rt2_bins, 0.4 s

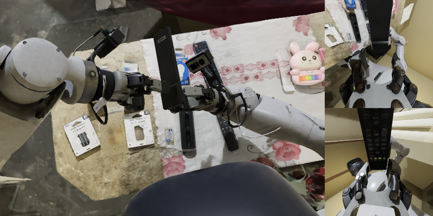R 360 -41 297, 7 75 66, 1 66 -75, 51. L 364 9 341, -6 -74 -67, -3 -67 74, 67. Camera 196 25 898, 23 -5 -97, -19 -98 0

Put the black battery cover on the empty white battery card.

0 128 128 129 128 128 128 232 128 122 123 128 128 129 116
